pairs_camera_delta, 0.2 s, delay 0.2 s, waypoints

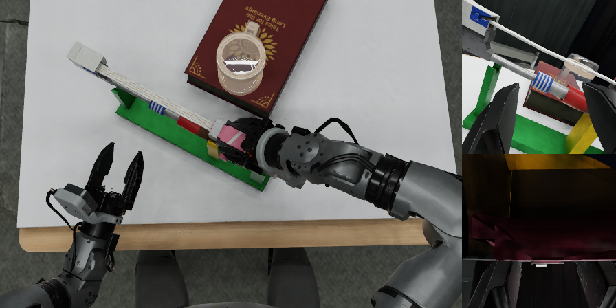R 1 -26 803, -62 -20 76, -47 87 -15, 40. L -165 0 805, 32 -95 7, 85 25 -47, 52. Camera 952, 0 -18 -98

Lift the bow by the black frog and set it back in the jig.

R: position x=+0 y=-1 z=+6 rotation rx=+1.0 ry=-0.1 rz=+0.6 grip=-40 | L: position x=+0 y=+0 z=+0 rotation rx=+0.1 ry=-0.3 rz=+0.1 grip=-1
